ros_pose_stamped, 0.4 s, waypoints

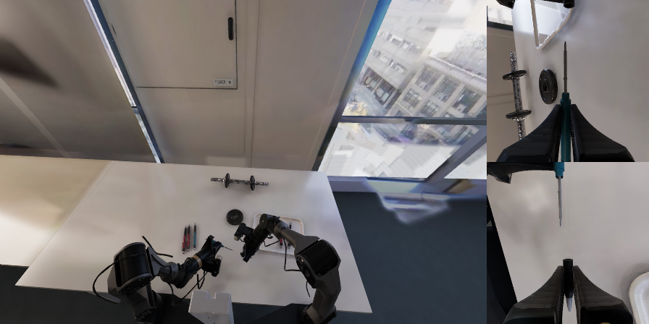R 203 -38 70, -26 40 -88, 88 -29 -39, 9. L 230 85 73, 71 -46 -53, -52 17 -84, 9. Camera -100 -42 952, 71 4 -71, 6 -100 1
right_pose: {position: {x: 0.2027, y: -0.0384, z: 0.0697}, orientation: {x: -0.803, y: -0.544, z: -0.004, w: 0.244}}
right_gripper: {position: 0.0090}
left_pose: {position: {x: 0.2297, y: 0.0852, z: 0.0728}, orientation: {x: -0.470, y: 0.738, z: -0.440, w: 0.202}}
left_gripper: {position: 0.0091}

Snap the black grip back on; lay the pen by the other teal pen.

right_pose: {position: {x: 0.2033, y: -0.0342, z: 0.0759}, orientation: {x: -0.800, y: -0.545, z: -0.011, w: 0.250}}
right_gripper: {position: 0.0000}
left_pose: {position: {x: 0.2282, y: 0.0768, z: 0.0692}, orientation: {x: -0.473, y: 0.739, z: -0.434, w: 0.204}}
left_gripper: {position: 0.0000}
